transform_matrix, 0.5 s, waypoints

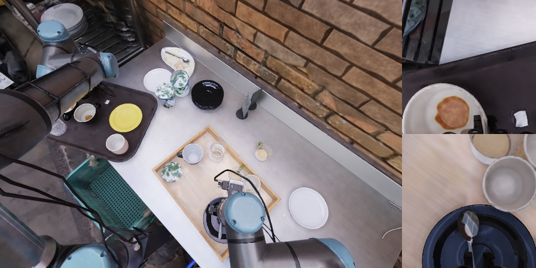R 176 -82 70, -2 0 -100, -10 -100 0, 14. L 625 550 67, 5 13 -99, -39 -91 -14, 8. Camera 165 3 766, 39 5 -92, 13 -99 0
right matrix: 0.995 -0.096 -0.020 0.176 -0.096 -0.995 -0.003 -0.082 -0.020 0.005 -1.000 0.070; gripper: 0.014
left matrix: 0.920 -0.387 0.054 0.625 -0.391 -0.911 0.134 0.550 -0.003 -0.145 -0.989 0.067; gripper: 0.008

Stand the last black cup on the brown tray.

right matrix: 1.000 -0.013 0.002 0.166 -0.013 -1.000 -0.002 -0.074 0.002 0.002 -1.000 0.066
left matrix: 0.921 -0.386 0.054 0.625 -0.390 -0.911 0.136 0.550 -0.003 -0.146 -0.989 0.067; gripper: 0.000
